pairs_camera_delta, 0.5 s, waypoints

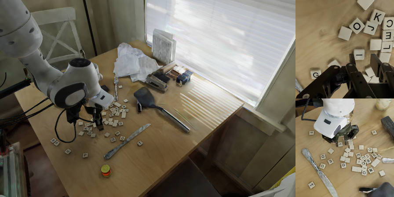R -217 122 888, 2 71 70, -36 -65 67, 32. Camera 732, -1 -71 -70

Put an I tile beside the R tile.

position x=+4 y=+7 z=+4 rotation rx=-0.1 ry=-0.8 rz=-0.7 grip=+1
